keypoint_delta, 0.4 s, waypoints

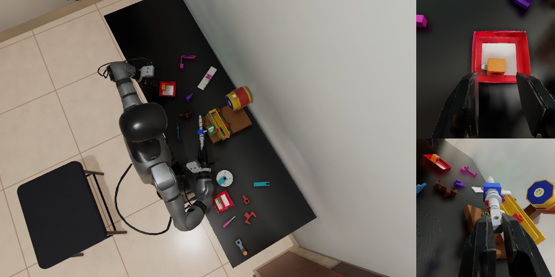R -27 1132 279, -7 2 100, 79 -60 7, 10. L -256 1195 633, 73 69 -1, -2 0 -100, 36. Camera 1257, 0 96 28, 100 0 0

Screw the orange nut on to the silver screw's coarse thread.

R500500500508493501492506500 L502505502499500493501500501
